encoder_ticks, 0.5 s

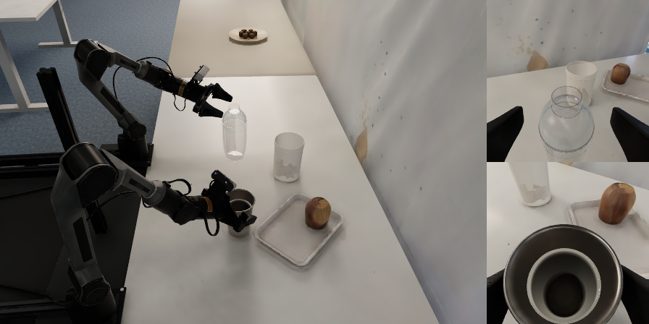R joints 30 97 -36 -2 -24 2, 343 -61 94, 69 47 -55, 57 -82 1, 99. L joints 34 68 -22 79 -54 -52, 312 302 210, 90 -31 -29, -33 -94 -1, 98. Camera 299 -783 851, 6 77 -63, 100 -7 1
2386,3155,1639,2024,1778,2065,99,2440,2823,1793,2946,1431,1456,98

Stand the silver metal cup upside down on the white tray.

2391,3150,1646,2027,1782,2063,40,2440,2823,1793,2946,1434,1456,100
